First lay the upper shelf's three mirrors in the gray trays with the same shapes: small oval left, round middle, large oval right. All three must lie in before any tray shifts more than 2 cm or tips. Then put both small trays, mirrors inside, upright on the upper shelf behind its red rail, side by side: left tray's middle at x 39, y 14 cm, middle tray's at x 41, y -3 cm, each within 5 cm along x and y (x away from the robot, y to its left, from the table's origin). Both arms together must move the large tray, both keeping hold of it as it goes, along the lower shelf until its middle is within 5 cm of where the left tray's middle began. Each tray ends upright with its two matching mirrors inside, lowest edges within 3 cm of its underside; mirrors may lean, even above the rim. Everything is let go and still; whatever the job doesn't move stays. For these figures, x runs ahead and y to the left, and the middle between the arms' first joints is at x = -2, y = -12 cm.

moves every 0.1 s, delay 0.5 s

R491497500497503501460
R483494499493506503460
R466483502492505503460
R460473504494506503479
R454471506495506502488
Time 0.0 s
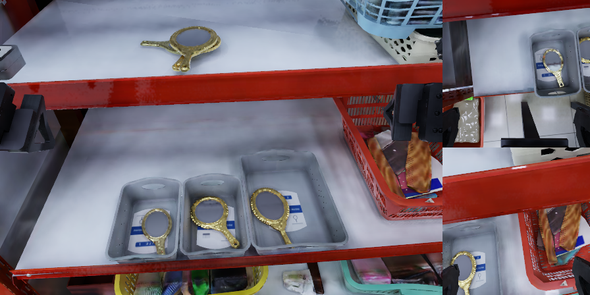C541 R568562339504557582600502494090 L431560327501588548600502493090

R453474506494507502500
R453477507495508501500
R454478509496508500500
R454481510497509500500
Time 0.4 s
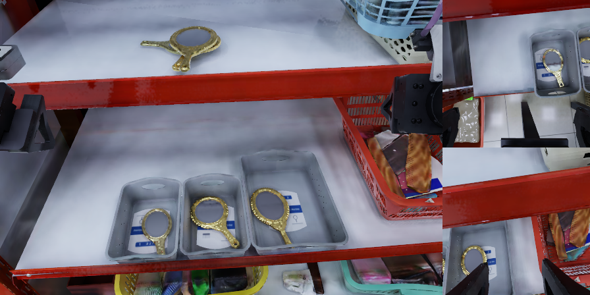C541 R558559340500562579600503497037 L431560327501588548600502493090

R454482511498509499500
R452484512500509499500
R451486514501509498500
R449489517502509498500
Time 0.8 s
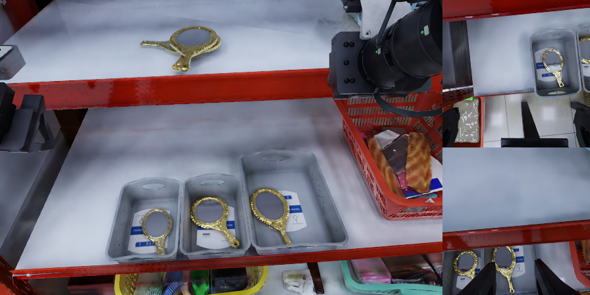C541 R537551344495566575600504503031 L431560327501588548600502493090

R448491519502509498500
R450495520503509498500
R452498520504508498500
R461501516504507498500
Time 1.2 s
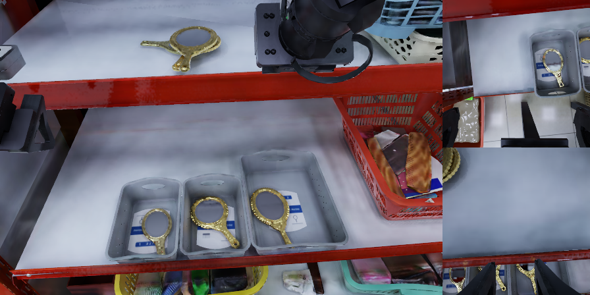C541 R516545349495568573600503503031 L431560327501588548600502493090

R467502514504505499500
R484501508503504499500
R497499504503504498500
R505497501502504498500
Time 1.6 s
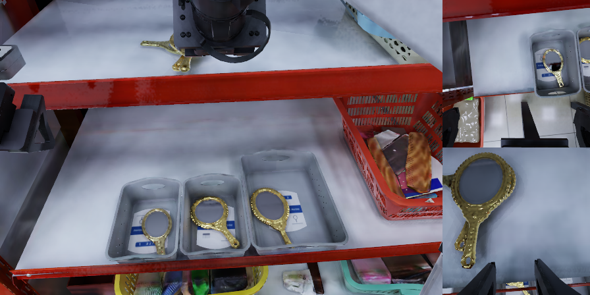C541 R494543356497567574600503501031 L431560327501588548600502493090

R505496501502504499500
R504497501502503499500
R503500502501503499500
R502502501
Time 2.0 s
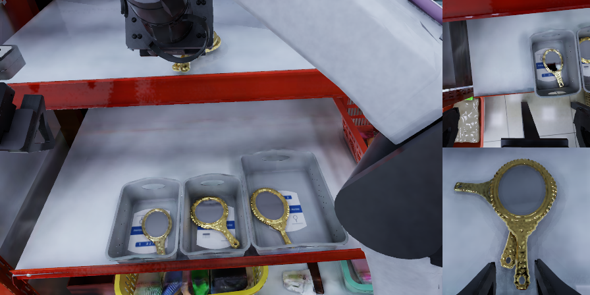C541 R482544360498565576600503500031 L431560327501588548600502493090

hold
hold
hold
hold
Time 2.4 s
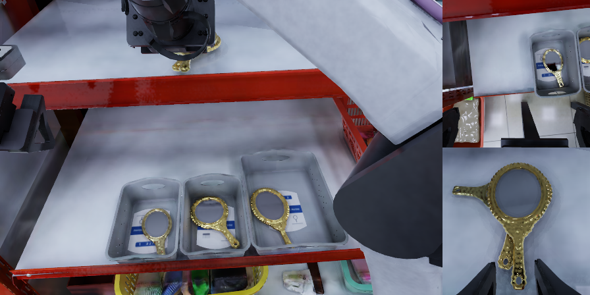C541 R483543360500564577600503498031 L431560327501588548600502493090

hold
R499504506499499500500
R499508511497499500500
R499509512497498500500
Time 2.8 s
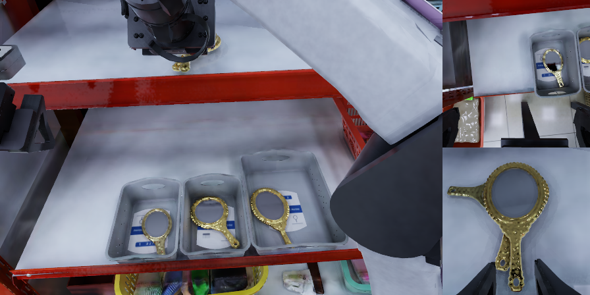C541 R484544360502564577600501496031 L431560327501588548600502493090

R498512511495498500500
R500512509494497500500
R499511508494497501500
R499512506494496500500
R499511503494496500500
R499511502494496500500
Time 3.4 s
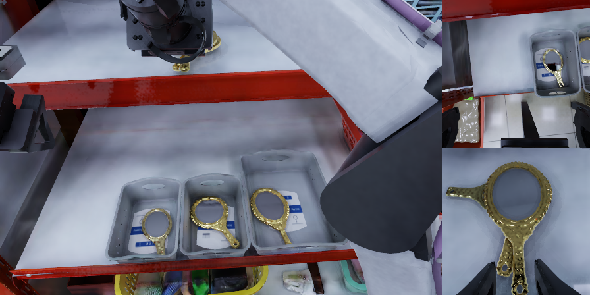C541 R483545362502565576600501496031 L431560327501588548600502493090

R499512502493496500500
R499510502494497500500
R500507501495497501500
R500505500496497500500
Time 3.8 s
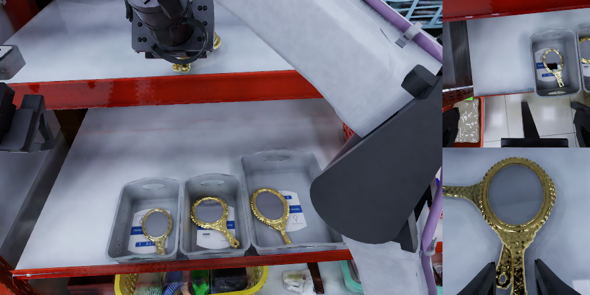C541 R483548364502567574600501496031 L431560327501588548600502493090

R500504499497497500500
R501503500498498500500
R501503500498498500500
R501503500
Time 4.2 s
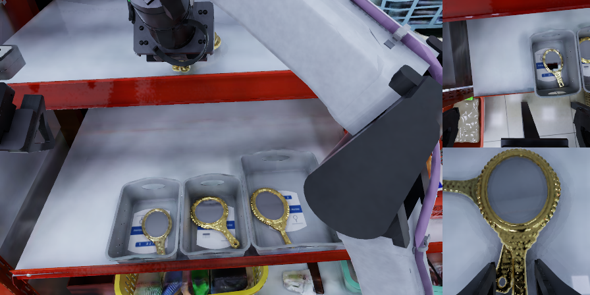C541 R483550365502570571600501497031 L431560327501588548600502493090

R500502500
hold
hold
hold
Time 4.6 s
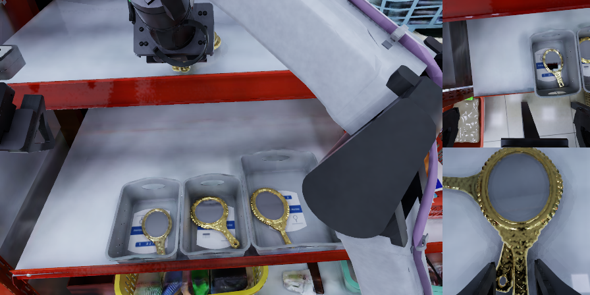C541 R483550365501571571600501498031 L431560327501588548600502493090

hold
hold
R501498500
R501498500
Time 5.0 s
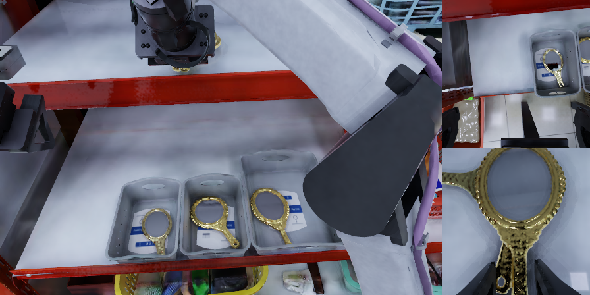C541 R483552365500572569600500499031 L431560327501588548600502493090

R501498500
R501496500
R501496500
R501496500
R501496500
R501495499500500501470
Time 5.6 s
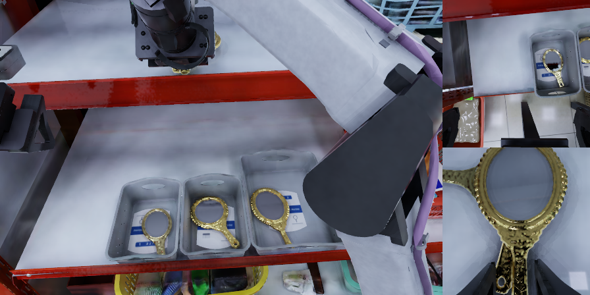C541 R483552365501573569600500499031 L431560327501588548600502493090

R501495499500500501470
R501496499500500501487
R501499500500500500486
R502489499505501499486
R502477498511502499490
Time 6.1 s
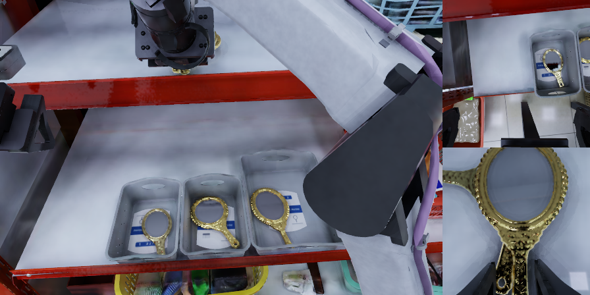C541 R483552365501572569600500499022 L431560327501588548600502493090

R502470490513501499490
R502465484514501500490
R499472486511500501490
R499482494508501500490
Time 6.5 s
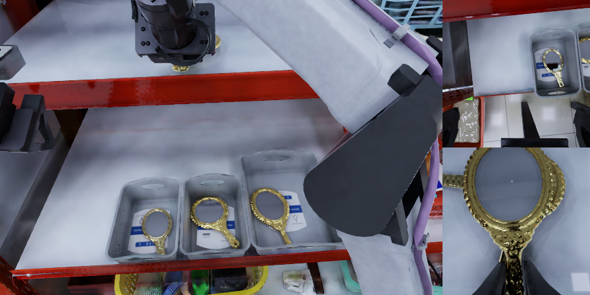C541 R483551365499572569600502499015 L431560327501588548600502493090

R499494502505502499490
R498500504503502498490
R498500504503502498490
R498501504502502499490
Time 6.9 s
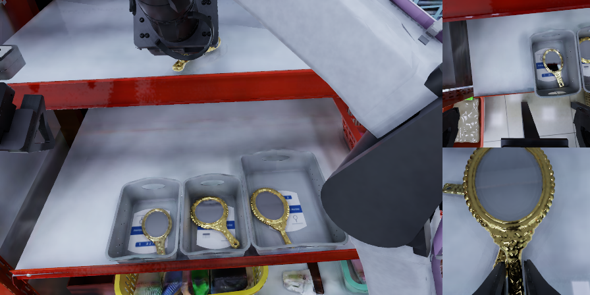C541 R484544362499566575600502500015 L431560327501588548600502493090

R498501504
R497502503
R497503503
R497502502
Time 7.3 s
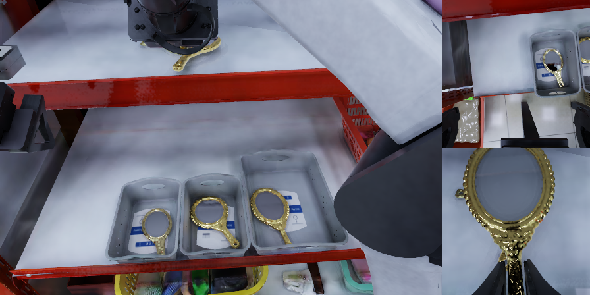C541 R484541360498563577600502500015 L431560327501588548600502493090

R498501501
hold
hold
hold
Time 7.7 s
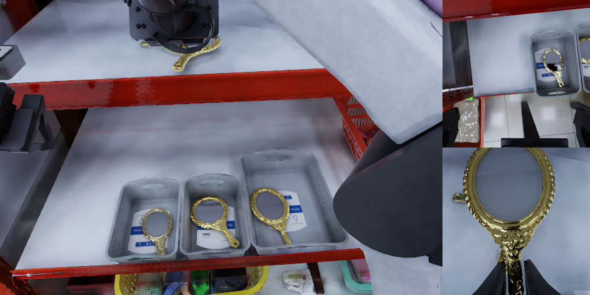C541 R484541361500562578600501499015 L431560327501588548600502493090

R501505486497498503490
R502511473494497506490
R511513454492494507490
R517504441492492511490
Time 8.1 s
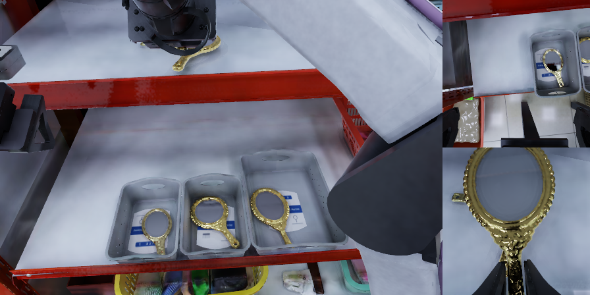C541 R484541361501562578600501498015 L431560327501588548600502493090

R524496434494490514490
R526493433495490515490
R526498435495489514490
R524503437494489513490
R524509442494489511490
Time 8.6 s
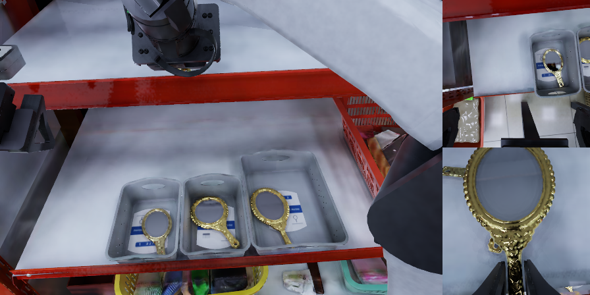C541 R486548354500567574600500501015 L431560327501588548600502493090

R525512445494489509490
R527522453496489506490
R529532459497489503490
R525546477498492500490
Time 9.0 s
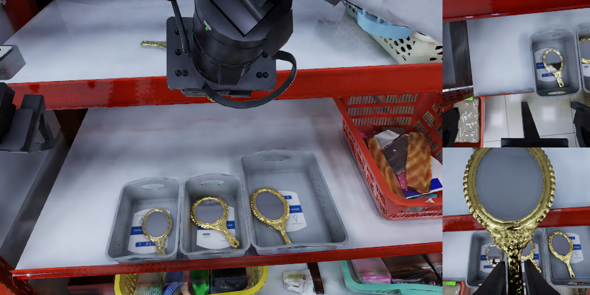C541 R495545333484568572599513510015 L431560327501588548600502493090

R518553494499495498490
R508556511499497497490
R502553521500499497490
R496552527501500497490
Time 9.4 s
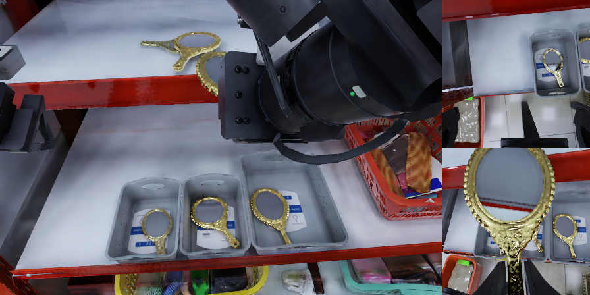C541 R505548316471567568596522520015 L431560327501588548600502493090

R494552530501499498490
R495554533501499498490
R497554535501499498490
R498554535502498499490
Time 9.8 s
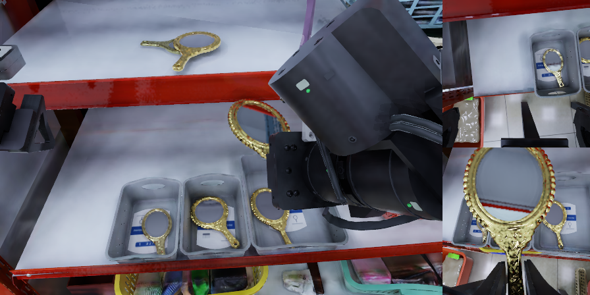C541 R514565314473569567596518520015 L431560327501588548600502493090

R499552536503498500490
R502550538504498500490
R504548540505497500490
R508547541506498501490
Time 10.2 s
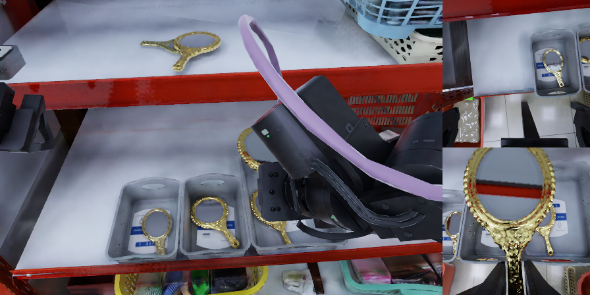C541 R517585324484573567599511512015 L431560327501588548600502493090

R511546541506498501490
R510543535505498501490
R509539530505497501490
R504531521504496502490
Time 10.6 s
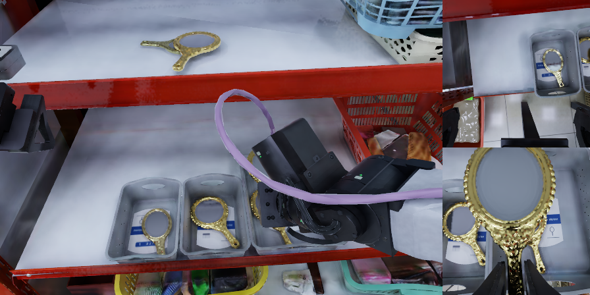C541 R521605335492575566600504507015 L431560327501588548600502493090

R502526514503497502490
R499520506501496502490
R499518499499496501490
R499512496499496501490
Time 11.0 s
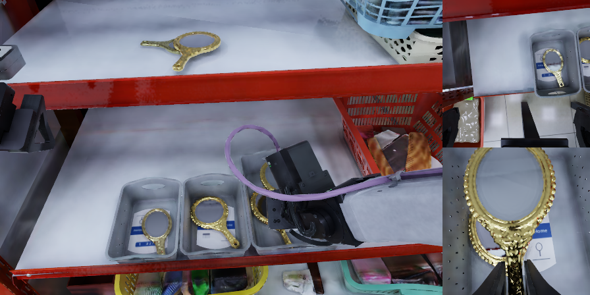C541 R529624345500576564600499501015 L431560327501588548600502493090

R499508495499497502490
R499505495499497502490
R499505494499497502490
R499506493498497501490
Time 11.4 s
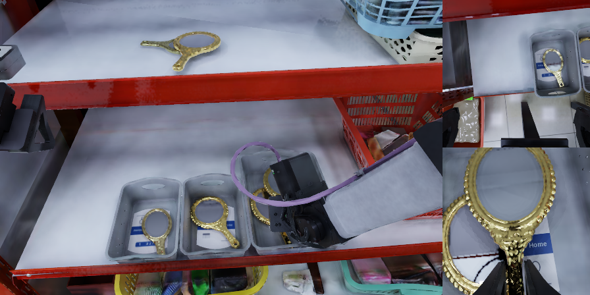C541 R531633350501576565600498500015 L431560327501588548600502493090

R499507492497497501490
R499505494497497501490
R499503496498498501490
R499502497
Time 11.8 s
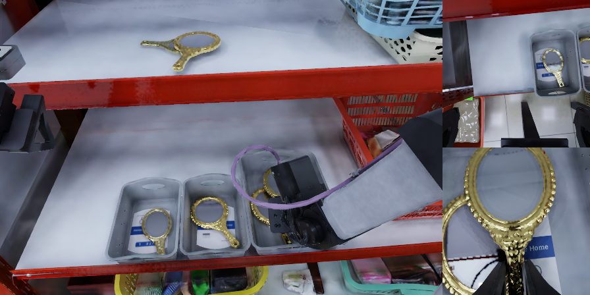C541 R531634350501575566600498500015 L431560327501588548600502493090

R499501498
hold
hold
hold
